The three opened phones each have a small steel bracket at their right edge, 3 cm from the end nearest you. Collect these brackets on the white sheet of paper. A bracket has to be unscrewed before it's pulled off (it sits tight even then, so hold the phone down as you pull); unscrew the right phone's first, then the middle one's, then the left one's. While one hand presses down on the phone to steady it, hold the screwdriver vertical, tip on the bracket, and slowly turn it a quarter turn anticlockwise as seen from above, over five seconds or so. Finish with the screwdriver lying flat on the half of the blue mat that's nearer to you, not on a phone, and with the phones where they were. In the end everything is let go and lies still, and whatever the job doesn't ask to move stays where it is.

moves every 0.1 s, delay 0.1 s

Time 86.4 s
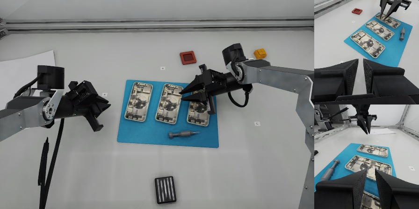C565 R519649325414550493489495599021 L465646314554575538553504415014

L538501495500512500500
L538501496500511500500
L537502496500511500500
L538503495499511500500
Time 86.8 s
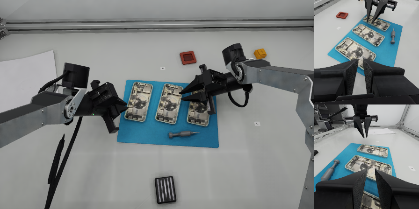C565 R519649325414550493489495599021 L480646313560575529539505408014

L537503496499511500500
L538502496500511500500
L538502496500510500500
L524501497500506500500
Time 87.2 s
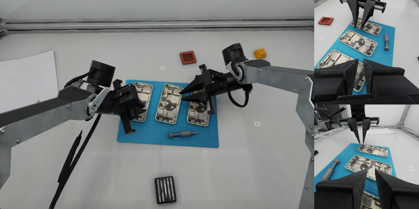C565 R519649325414550493489495599021 L493648311563575520526504404014

L520503497500505500500
L520504498499505500500
L524505496499506500500
L515502498500504500500
